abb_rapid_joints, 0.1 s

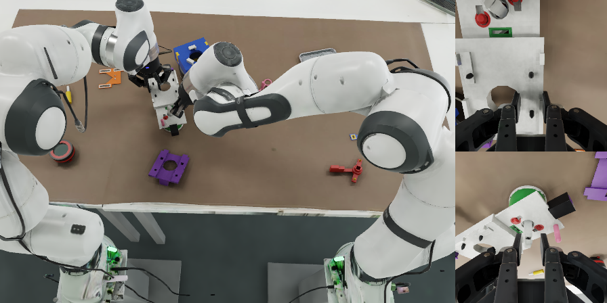R joints 20 21 33 -116 0 160 158, 417 168 113, 14 46 -88, -95 32 2, 26. L joints -8 6 -12 -127 1 134 147, 522 255 70, 0 -1 -100, -27 96 -1, 30. Camera -181 9 1031, 44 0 -90, 3 -100 2
T_ROB_R: MoveAbsJ [19.9,20.7,32.7,-115.6,0.4,160.0,157.5], vmax, fine, tool0;
T_ROB_R: g_MoveTo 26.5;
T_ROB_L: MoveAbsJ [-7.9,6.4,-12.2,-126.8,1.1,133.7,147.2], vmax, fine, tool0;
T_ROB_L: g_MoveTo 30.3;

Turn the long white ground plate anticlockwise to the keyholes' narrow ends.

T_ROB_R: MoveAbsJ [19.3,20.4,33.2,-115.5,1.0,161.4,156.1], vmax, fine, tool0;
T_ROB_R: g_MoveTo 26.9;
T_ROB_L: g_MoveTo 0.0;
